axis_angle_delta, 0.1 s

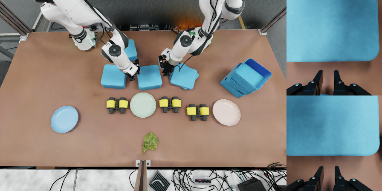R 364 -71 64, -3 20 -98, 99 16 0, 24. L 327 177 62, 0 -21 -98, -99 -13 2, 24. Camera 823 19 936, -33 -1 -94, 0 100 -1

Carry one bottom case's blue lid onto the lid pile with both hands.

right position: -0.1 1.2 0.2; rotation: 0.04 -0.21 -0.98 0.8; gripper: 2.4
left position: 0.3 -1.0 0.0; rotation: -0.26 -0.96 0.09 1.3; gripper: 2.4
